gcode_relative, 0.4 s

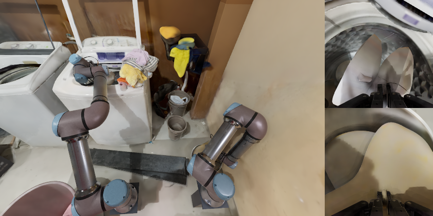R 359 -462 185, 0 0 -100, 100 -10 0, 9. L 859 529 775, 46 -27 -84, 16 -91 38, 9. Camera -122 58 1420, 68 -4 -73, -5 -100 1

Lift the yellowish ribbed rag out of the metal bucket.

T1 G91 G1 X0.0 Y0.0 Z0.0 A0.0 B0.0 C0.0 S0.1
T2 G91 G1 X0.0 Y0.0 Z0.0 A0.0 B0.0 C0.0 S0.1
